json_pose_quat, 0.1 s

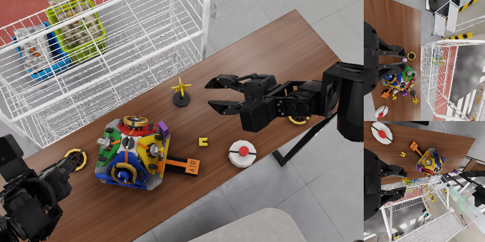R 439 -199 284, 64 45 -63, 75 -18 63, 33. L 471 179 270, 53 -19 -83, -6 -98 19, 16. Camera 152 51 1089, 31 -18 -93, -51 -86 0
{"right": {"position": [0.439, -0.199, 0.284], "rotation": [0.070, 0.641, 0.635, 0.426], "gripper": 0.033}, "left": {"position": [0.471, 0.179, 0.270], "rotation": [0.099, 0.955, -0.001, 0.278], "gripper": 0.016}}

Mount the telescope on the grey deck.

{"right": {"position": [0.433, -0.168, 0.293], "rotation": [0.038, 0.625, 0.627, 0.465], "gripper": 0.036}, "left": {"position": [0.468, 0.159, 0.276], "rotation": [0.148, 0.947, 0.022, 0.283], "gripper": 0.000}}
